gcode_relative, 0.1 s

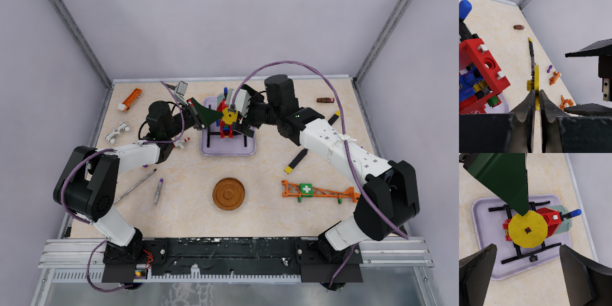R 375 -28 233, 44 78 -44, 86 -24 45, 77. L 398 36 207, 60 -80 -2, -52 -40 75, 5. Camera -114 -18 855, 49 2 -87, 0 -100 -2

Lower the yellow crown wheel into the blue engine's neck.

T1 G91 G1 X1.1 Y-1.3 Z-2.4 A-0.2 B-0.3 C-0.1 S77.6
T2 G91 G1 X0.9 Y1.8 Z1.3 A-0.5 B0.5 C0.0 S0.0
